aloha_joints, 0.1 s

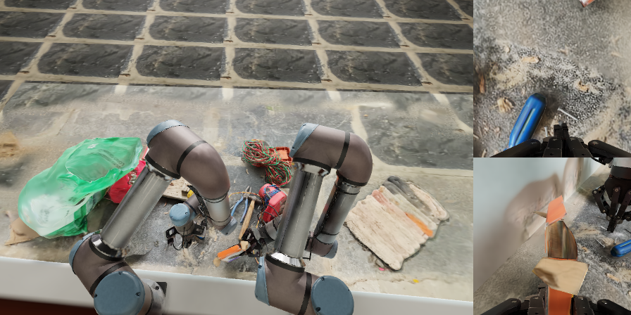R joints 73 -27 142 -167 -53 38, 243 -52 91, -29 71 -64, 93 37 0, 27. L joints 49 -33 119 3 92 62, 300 180 54, 0 -4 -100, -97 23 0, 2. Camera -93 -15 1308, 57 -1 -82, 1 -100 2
[0.853, -0.571, 2.073, 0.051, 1.611, 1.089, 0.02, 1.266, -0.479, 2.480, -2.917, -0.931, 0.671, 0.31]

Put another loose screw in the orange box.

[0.807, -0.689, 2.094, 0.051, 1.765, 0.790, 0.00, 1.266, -0.479, 2.480, -2.917, -0.931, 0.671, 0.00]
